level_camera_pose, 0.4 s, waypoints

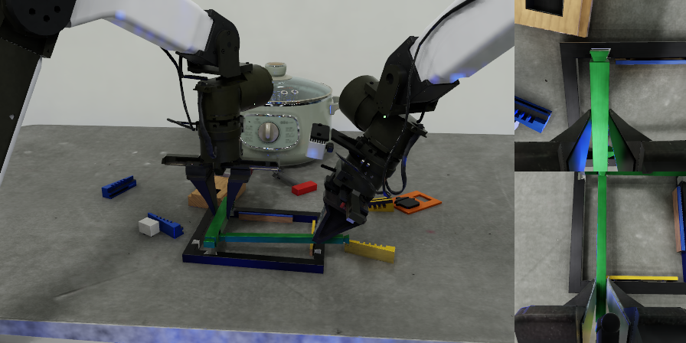R 86 329 602, -49 87 6, 15 1 99, 10. L -52 330 676, 0 100 1, 99 0 -15, 16. Camera 368, 0 37 93, 100 0 0
R521582401451587506515501599010 L487583419500600501599500485016

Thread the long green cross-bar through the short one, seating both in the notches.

R520582401451587507515501599000 L487583419501600500599499485000
